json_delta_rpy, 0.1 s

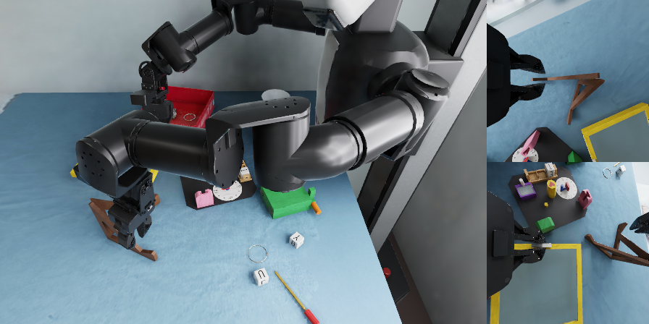R 579 -58 67, 4 33 -94, 99 -15 -1, 10. L 573 286 75, 19 -10 -98, -49 -87 0, 24. Camera 315 703 724, -1 -73 -68, -100 1 0

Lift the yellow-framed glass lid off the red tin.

{"right": {"position": {"x": -0.1, "y": -0.2, "z": -6.5}, "grip": 0.00}, "left": {"grip": 0.27}}
